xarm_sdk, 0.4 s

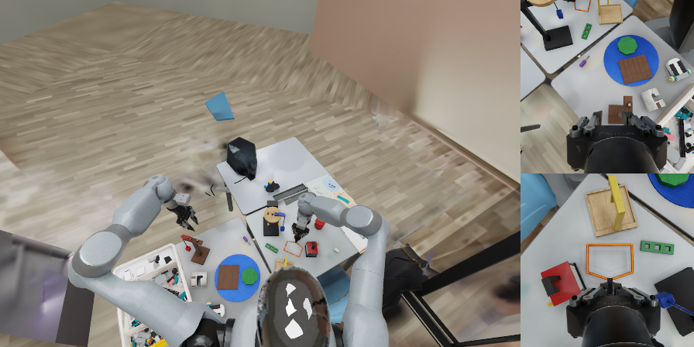R 504 -125 54, -18 8 -98, 38 92 0, 10. L 450 381 266, -6 -29 -96, -98 21 0, 37. Camera -56 63 1292, 64 2 -77, 5 -100 1
right.set_servo_cartesian([503.7, -125.1, 54.1, 179.8, -11.3, 157.6])
right.set_gripper_position(83)
left.set_servo_cartesian([450.3, 381.4, 265.9, -180.0, -16.9, -101.9])
left.set_gripper_position(310)

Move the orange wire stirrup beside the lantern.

right.set_servo_cartesian([500.6, -118.8, 45.5, 179.9, -10.8, 160.5])
right.set_gripper_position(0)
left.set_servo_cartesian([450.2, 381.4, 265.8, -179.9, -16.9, -101.9])
left.set_gripper_position(318)
